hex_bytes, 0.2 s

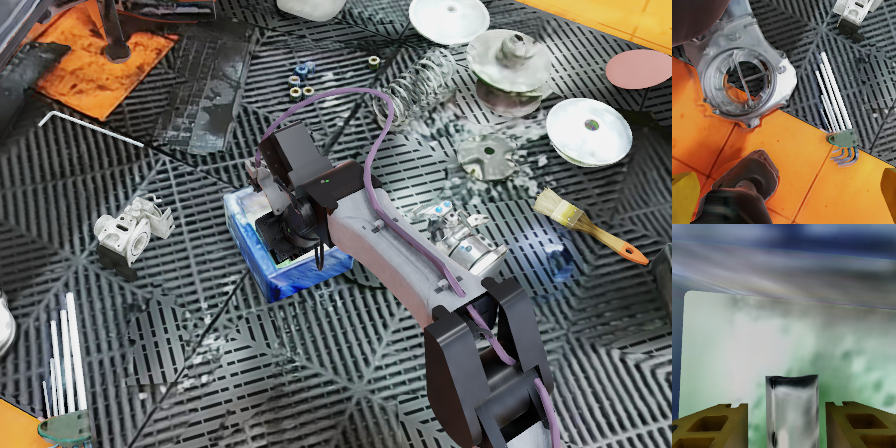R -22 835 513, -23 91 35, 83 0 55, 32. L -375 545 249, 0 89 46, 100 -1 3, 94. Camera 854, 4 84 54, 100 -5 0

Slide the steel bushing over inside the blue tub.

7F980280B800800800AE9800800800800800800000
